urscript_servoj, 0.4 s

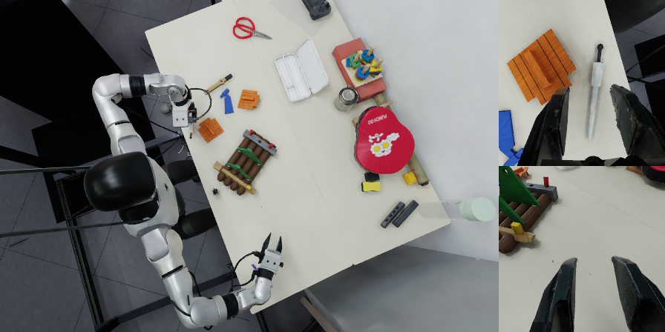R joints -23 -90 53 14 80 -26 51, 293 -250 120, 59 71 -37, 77 -64 0, 29. L joints 27 93 20 -15 -15 -14 -75, 167 243 83, -7 -32 -94, -94 33 -4, 35. Camera 240 -160 1040, 7 17 -98, 93 -37 0
servoj([-0.4044, -1.5743, 0.9318, 0.2359, 1.4026, -0.4561, 0.8825]) # right
rq_move(166) # right
servoj([0.4675, 1.6274, 0.3420, -0.2702, -0.2669, -0.2401, -1.3129]) # left
rq_move(146) # left

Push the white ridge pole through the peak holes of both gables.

servoj([-0.4044, -1.5743, 0.9318, 0.2359, 1.4027, -0.4578, 0.8825]) # right
rq_move(164) # right
servoj([0.4882, 1.7455, 0.2008, -0.2357, -0.2462, -0.3246, -1.1647]) # left
rq_move(142) # left
